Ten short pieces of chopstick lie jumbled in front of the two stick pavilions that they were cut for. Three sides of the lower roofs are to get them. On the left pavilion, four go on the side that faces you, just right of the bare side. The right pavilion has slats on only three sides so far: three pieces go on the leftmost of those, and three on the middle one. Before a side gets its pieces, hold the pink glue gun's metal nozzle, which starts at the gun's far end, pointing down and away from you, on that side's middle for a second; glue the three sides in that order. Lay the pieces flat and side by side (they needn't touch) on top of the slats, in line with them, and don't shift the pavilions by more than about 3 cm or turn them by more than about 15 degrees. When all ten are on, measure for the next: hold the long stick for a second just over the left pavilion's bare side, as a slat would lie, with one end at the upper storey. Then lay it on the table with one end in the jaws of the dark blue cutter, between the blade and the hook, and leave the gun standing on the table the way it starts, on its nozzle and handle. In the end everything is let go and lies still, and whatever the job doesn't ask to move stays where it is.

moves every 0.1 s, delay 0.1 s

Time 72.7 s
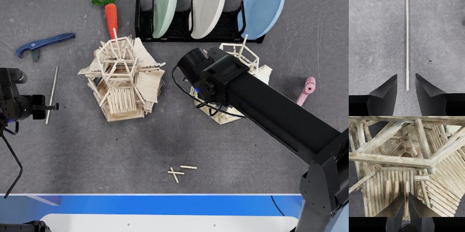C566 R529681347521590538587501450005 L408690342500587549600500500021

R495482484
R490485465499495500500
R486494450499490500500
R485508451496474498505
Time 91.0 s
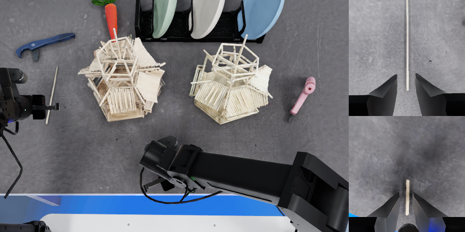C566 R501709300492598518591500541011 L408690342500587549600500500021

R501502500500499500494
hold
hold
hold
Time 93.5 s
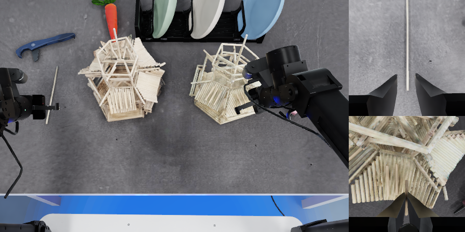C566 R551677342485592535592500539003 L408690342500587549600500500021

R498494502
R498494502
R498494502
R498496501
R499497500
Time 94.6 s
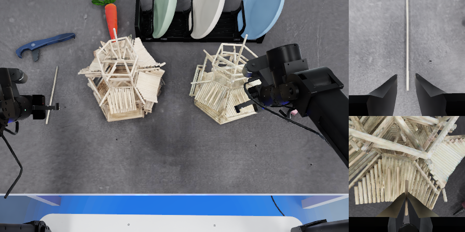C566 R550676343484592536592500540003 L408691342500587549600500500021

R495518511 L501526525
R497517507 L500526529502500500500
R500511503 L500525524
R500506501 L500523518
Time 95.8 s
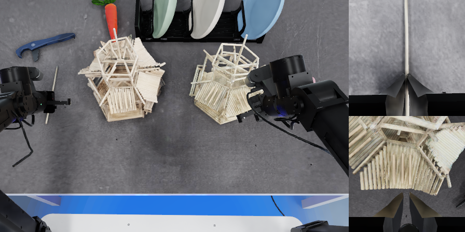C566 R552675334483591538592500539010 L408708354501587549600500499003

R532488462514521502520 L500488499
R537486468517526503513 L500474498
R534488476515524503514 L498459489503501500498
R528490482513520503509 L495453480506501500498
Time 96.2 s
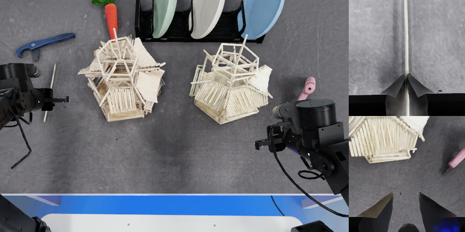C566 R561671321490583554598500519031 L408704354501587549600500499003

R516495490507512501505 L494453471507502499498
R508498497503506500500 L496453469508504499498
R503501500 L506465472508519497498
R502501500 L516477476509533496498
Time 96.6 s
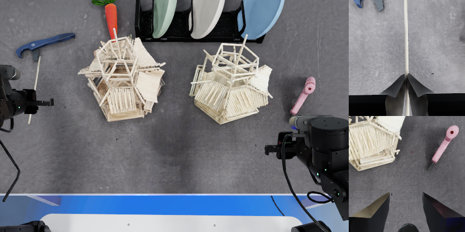C566 R568668316497577564600501503039 L406684345503580560600500495003

R502501500 L524493481507542496498
R502500500 L528499486507544496498
L529502489507545496498
L528503489507545496498
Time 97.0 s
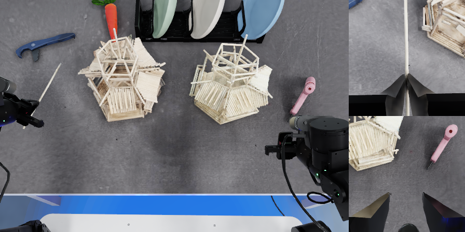C566 R568668316498577564600501502039 L413681339536574557587496450003

L525502490507539497498
L522501490506533497498
L514499492504520497498
L508498494502509498498
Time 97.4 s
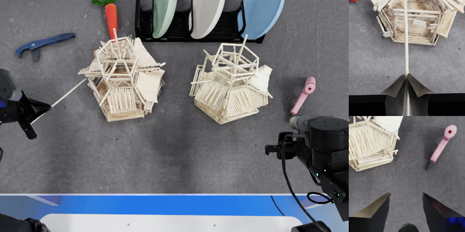C566 R569668316498576565600501502039 L421683337559570540557499418003

L505497497501503498497
L504497498
L504497498
L504497498
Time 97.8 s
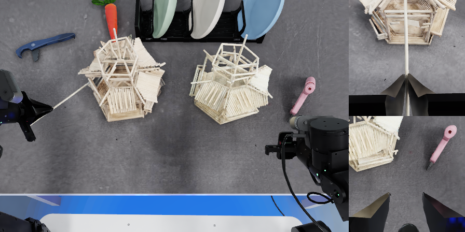C566 R569668316498576565600501502039 L422683337561569539554500416003

L503497499
L501498499
hold
hold
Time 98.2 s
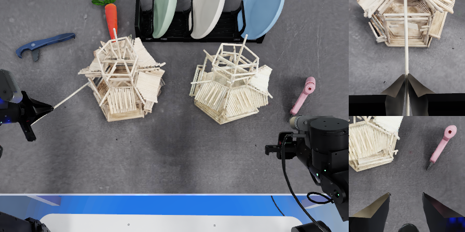C566 R569668316498576565600501502039 L422682337562568539553500415003

hold
hold
L510506506
L520512512
L521515514
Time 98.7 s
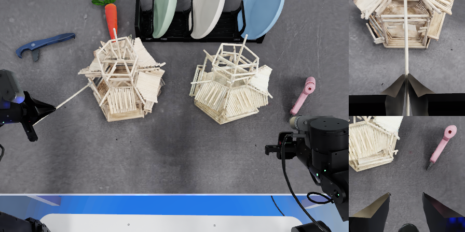C566 R569668316498576565600501502039 L425683337563568538552499415003

L514515512
L505511507
L499506504
L497503502
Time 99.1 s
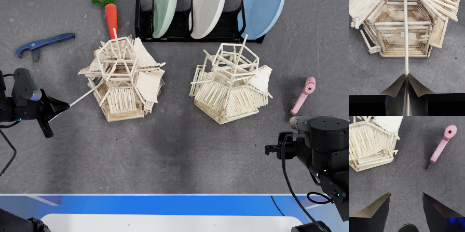C566 R569668316498576565600501502039 L431686340564567538552499414003

L498504501
L498503501
L497503501
L498503500
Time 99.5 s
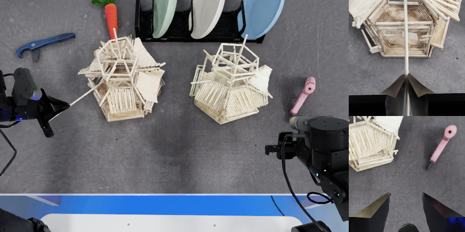C566 R569668316498576565600501502039 L431687341563567538552499415003

L499502500
hold
hold
hold
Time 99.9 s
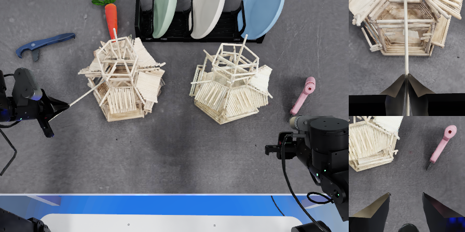C566 R569668316498576565600501502039 L430687341563568538552499415003

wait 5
L489491494
L478482488500499500497
L471478483497484502497
L472478482495471503497
L473485490494461505497
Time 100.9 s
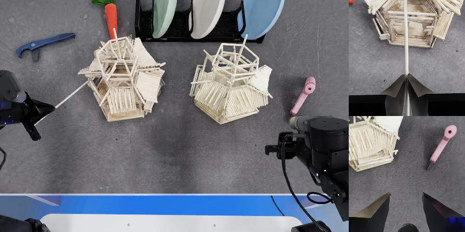C566 R569668316498576565600501502039 L423683337559569542559499419003

L474492497494457505497
L474501512496455503497
L474507523499454502498
L473516538503455501497
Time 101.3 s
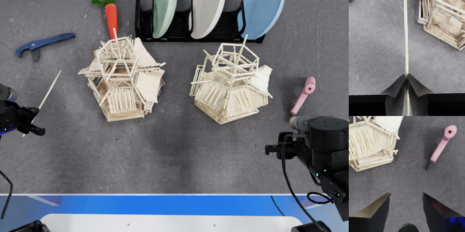C566 R569668316498576565600501502039 L412681335524577559593499464003

L473520548506456501498
L474523554508458501497
L474521554510459501498
L477516548510464501498
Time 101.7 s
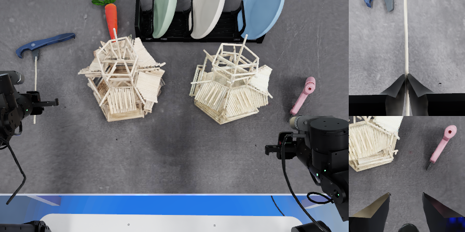C566 R569668316498576565600501502039 L403692350489576564599502515003

L480512542509469501498
L487504525507481501497
L493498511505491501497
L496495504503497501497
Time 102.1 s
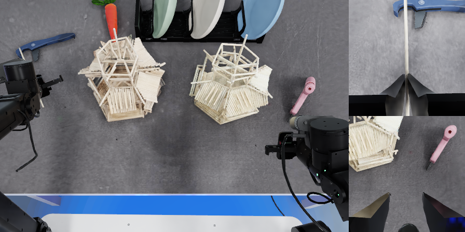C566 R569668316498576565600501502039 L398698362469572562590501544003

L497496503
L498496503
L498496502
L498497502
